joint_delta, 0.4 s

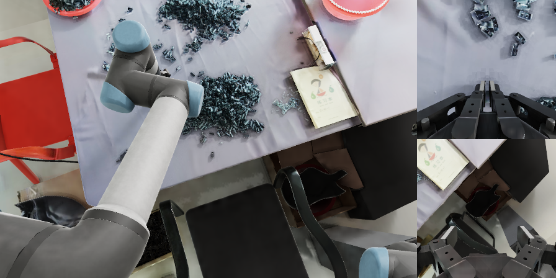R joints -203 -117 117 -89 -91 19, 320 -391 301, -3 -1 -100, -66 -75 2, 85. L joints -208 -46 76 -120 -90 -45, 708 171 31, -1 1 -100, 29 -96 -1, 5. Camera 316 99 834, 23 -6 -97, -26 -96 0

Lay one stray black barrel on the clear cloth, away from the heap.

L500489496510500500495
